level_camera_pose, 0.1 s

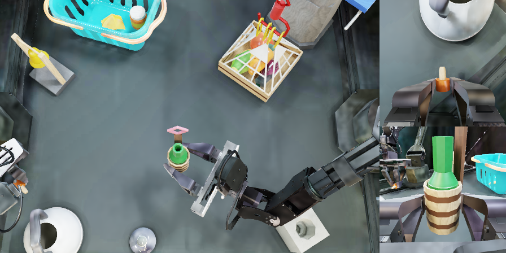R -21 704 148, -87 6 49, 49 5 87, 40. L -371 796 110, 21 96 -19, -72 2 -69, 18. Camera 848, 0 96 29, 100 0 0
R495676287413506549549505587040 L407699278521596481428502431018

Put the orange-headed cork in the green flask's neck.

R495676287413506549549505587000 L412694278526596486422512438000
